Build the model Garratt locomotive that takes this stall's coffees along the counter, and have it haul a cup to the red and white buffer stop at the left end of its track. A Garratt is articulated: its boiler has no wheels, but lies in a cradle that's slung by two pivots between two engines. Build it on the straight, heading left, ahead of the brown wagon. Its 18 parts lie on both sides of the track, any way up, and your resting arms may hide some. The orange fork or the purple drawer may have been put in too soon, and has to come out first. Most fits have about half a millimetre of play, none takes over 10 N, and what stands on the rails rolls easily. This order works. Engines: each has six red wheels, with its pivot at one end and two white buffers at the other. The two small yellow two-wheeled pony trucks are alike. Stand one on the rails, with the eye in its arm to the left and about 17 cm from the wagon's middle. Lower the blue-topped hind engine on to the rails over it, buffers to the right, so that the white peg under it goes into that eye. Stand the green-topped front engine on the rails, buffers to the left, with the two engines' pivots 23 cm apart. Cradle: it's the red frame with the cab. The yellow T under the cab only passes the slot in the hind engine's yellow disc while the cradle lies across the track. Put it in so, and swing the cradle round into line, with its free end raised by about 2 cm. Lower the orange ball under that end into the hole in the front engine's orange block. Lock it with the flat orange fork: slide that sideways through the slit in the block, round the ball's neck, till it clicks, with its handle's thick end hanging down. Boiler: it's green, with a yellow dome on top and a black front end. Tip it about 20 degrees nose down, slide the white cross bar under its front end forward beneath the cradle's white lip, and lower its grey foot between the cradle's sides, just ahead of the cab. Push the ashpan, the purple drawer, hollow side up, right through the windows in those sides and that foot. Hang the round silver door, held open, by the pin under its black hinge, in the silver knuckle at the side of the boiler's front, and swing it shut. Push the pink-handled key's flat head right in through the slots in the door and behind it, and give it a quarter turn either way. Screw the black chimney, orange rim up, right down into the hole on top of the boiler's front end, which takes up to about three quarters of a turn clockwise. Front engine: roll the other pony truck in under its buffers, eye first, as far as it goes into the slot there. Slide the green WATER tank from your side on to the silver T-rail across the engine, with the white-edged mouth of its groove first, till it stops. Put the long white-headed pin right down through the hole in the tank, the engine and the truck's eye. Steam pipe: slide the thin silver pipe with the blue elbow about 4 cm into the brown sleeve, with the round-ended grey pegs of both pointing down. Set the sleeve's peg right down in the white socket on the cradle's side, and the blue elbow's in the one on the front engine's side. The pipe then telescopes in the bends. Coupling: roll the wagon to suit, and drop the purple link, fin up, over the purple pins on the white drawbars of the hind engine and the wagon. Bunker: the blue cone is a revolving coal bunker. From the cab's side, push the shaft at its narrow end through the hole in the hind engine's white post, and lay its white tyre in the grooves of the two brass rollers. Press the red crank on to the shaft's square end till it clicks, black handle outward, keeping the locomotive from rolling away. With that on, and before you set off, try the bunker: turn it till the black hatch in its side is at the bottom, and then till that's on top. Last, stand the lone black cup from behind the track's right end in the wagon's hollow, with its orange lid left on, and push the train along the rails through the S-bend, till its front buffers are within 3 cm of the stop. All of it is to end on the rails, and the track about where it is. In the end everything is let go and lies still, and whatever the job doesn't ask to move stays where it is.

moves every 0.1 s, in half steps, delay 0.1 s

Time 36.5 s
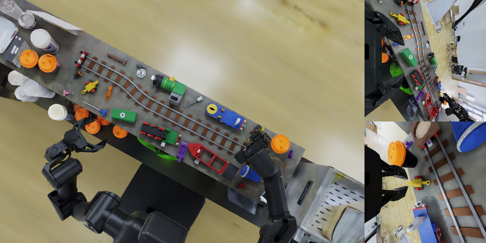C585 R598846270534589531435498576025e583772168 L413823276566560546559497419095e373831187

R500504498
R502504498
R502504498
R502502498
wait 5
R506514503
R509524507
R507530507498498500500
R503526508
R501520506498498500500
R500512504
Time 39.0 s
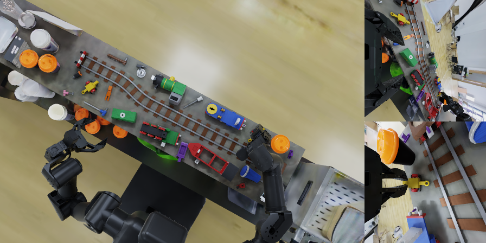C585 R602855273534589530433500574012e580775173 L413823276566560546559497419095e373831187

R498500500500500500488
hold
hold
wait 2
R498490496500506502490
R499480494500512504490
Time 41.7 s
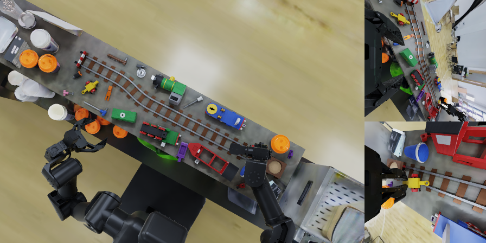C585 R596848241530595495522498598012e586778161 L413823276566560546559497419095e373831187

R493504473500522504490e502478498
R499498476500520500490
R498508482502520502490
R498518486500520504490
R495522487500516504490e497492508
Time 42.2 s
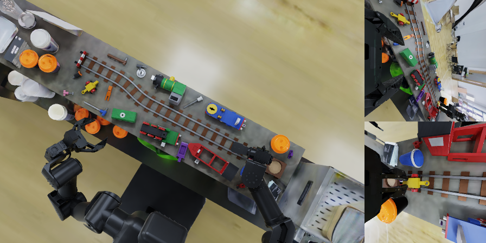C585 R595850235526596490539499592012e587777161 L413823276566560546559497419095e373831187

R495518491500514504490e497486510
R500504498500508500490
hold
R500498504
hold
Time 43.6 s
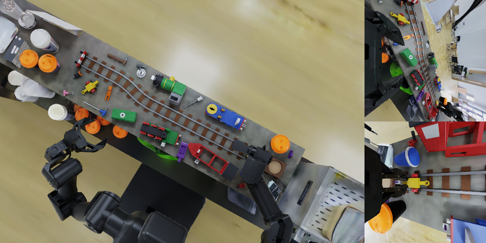C585 R594855234523597487545501589012e585776163 L413823276566560546559497419095e373831187

hold
hold
hold
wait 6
R500500500500500500514
R500500502
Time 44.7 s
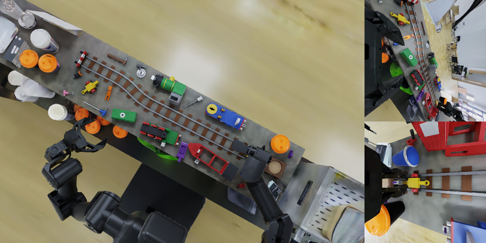C585 R595856234523596487545501589012e585774164 L413823276566560546559497419095e373831187

R500500502500500500515
R500498502500500500508
hold
hold
hold
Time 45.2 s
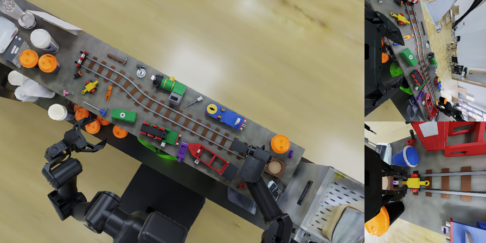C585 R594856234523596487545501589026e585774164 L413823276566560546559497419095e373831187

hold
R500492502
R498484504
R493472505
R491462505
R493466505e498466502
R493474505e498468502
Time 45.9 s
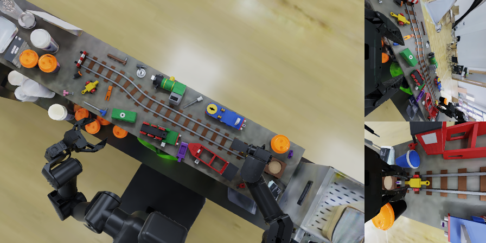C585 R593851235523596487545502589026e585771164 L413823276566560546559497419095e373831187

R500484504
R500492502
hold
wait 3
R491486509504500502500
R484470518505500507500
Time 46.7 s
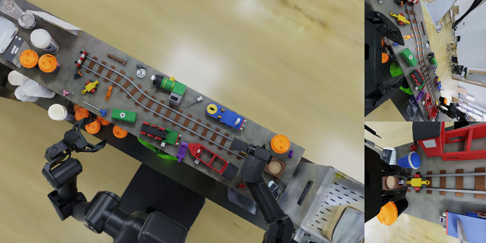C585 R592848236523596487545501589026e584768165 L413823276566560546559497419095e373831187

R472446537511500511500
R465432549513500513500
R448428569518500520509
R437430584522502524509e483478526
R427450597527502529526e481496530
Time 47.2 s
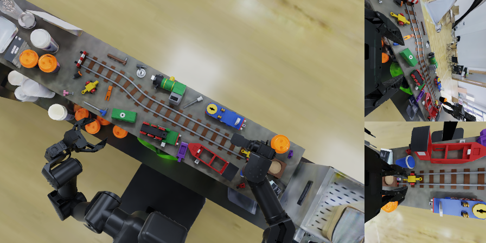C585 R583835247510599497546498589030e583765167 L413823276566560546559497419095e373831187

R423468602529500531522
R421492596526500535532
R422506592524502535523
R429520583523502531526
R433530577521500528517
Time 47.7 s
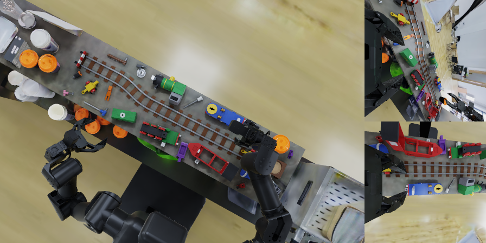C585 R564829271483596521548490587067e578769175 L413823276566560546559497419095e373831187

R443544564516500524511
R450550555514502522505
R455556545510502517500
R462560538509500513500
R469552531505500511500e476548516
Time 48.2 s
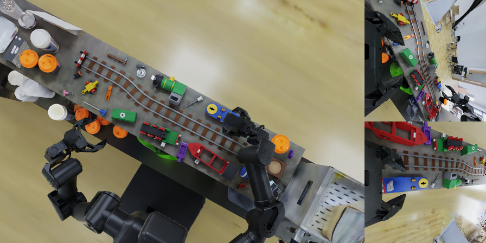C585 R552840286466588534550486585081e574781180 L413823276566560546559497419095e373831187

R475542524503500510500e479540512
R485522512503500506500
R496510504
hold
hold
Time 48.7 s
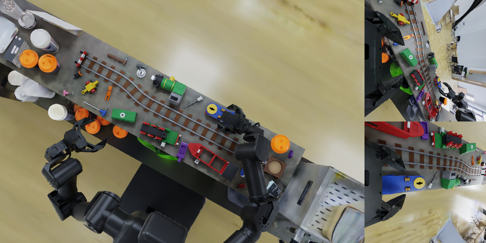C585 R548846290462585536550487585081e570787182 L413823276566560546559497419095e373831187

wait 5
R495510506498502500500
R491518511496502500500
R487520513
R487514507
R492512503
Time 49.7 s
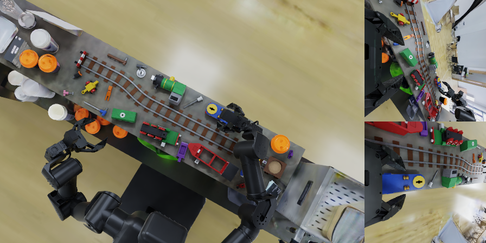C585 R547849292463586536552488585081e568788184 L413823276566560546559497419095e373831187

R493514505
R491516505
R492514503
R492514503
R492514503
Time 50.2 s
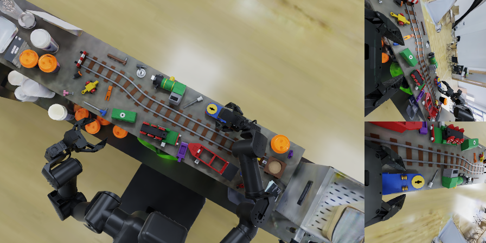C585 R546851293463586535552488585081e566789185 L413823276566560546559497419095e373831187

R492510503498498500460
R496504502498498500460
R498502500498500500460
R498500500500500500460
R498500500500500500460
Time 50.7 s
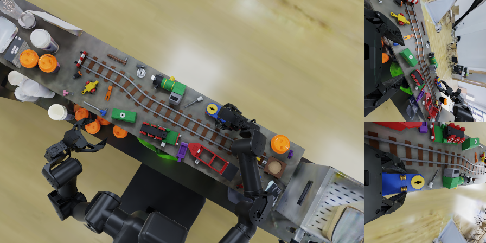C585 R545853293462586535552488585067e565789186 L413823276566560546559497419095e373831187

R498500500500500500460
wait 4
R501494490
R506486479498498502490
R511478473
R515474471
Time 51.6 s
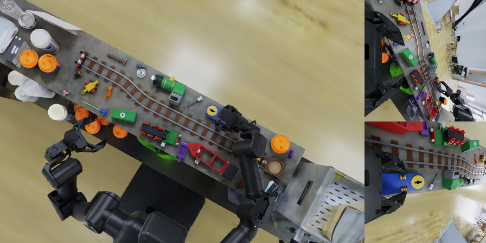C585 R546852290462586533551490585067e568789184 L413823276566560546559497419095e373831187

R516468461500496502490
R521466452498496502490
R528472445496498502490
R528476441498498502490
R529484439498496504490
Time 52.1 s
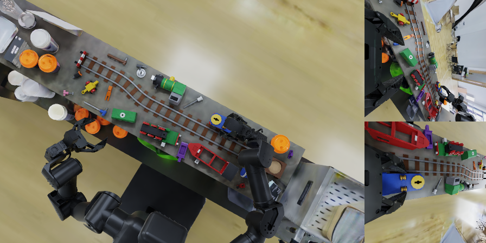C585 R550847278460587530550493587067e576787175 L413823276566560546559497419095e373831187

R529490437496496504490
R529494435496498504490
R529492433496498504490
R529494433496498504490
R529494437498496502490
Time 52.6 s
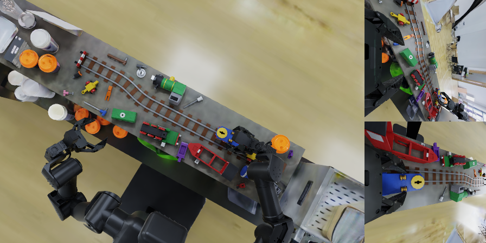C585 R557846261457587525547499588067e584787162 L413823276566560546559497419095e373831187

R524494446
R521494456498498502490e512508461
R509494477e504510480
R502496496
R498496502
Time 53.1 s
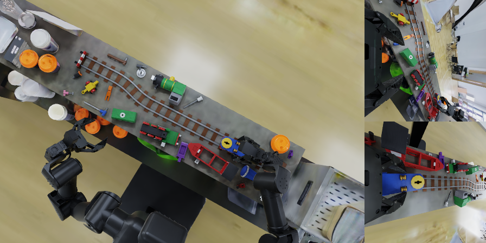C585 R561846251455587522546501589067e588788153 L413823276566560546559497419095e373831187

R500494504
R500494504
R500494504
R500494504
R500494504
R498494502
R498496502
hold
